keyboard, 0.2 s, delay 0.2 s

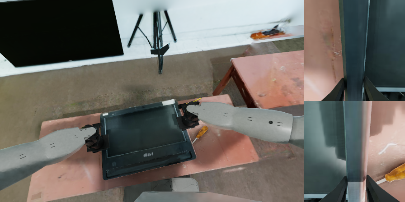R 182 811 271, 1 100 -1, 98 0 21, 26. L -258 813 160, 1 100 -4, 98 0 22, 26. Base. Camera 898, 0 88 47, 100 0 0

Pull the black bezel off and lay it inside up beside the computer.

R> a2 r24 w1 x25 L> a2 r24 w1 x26
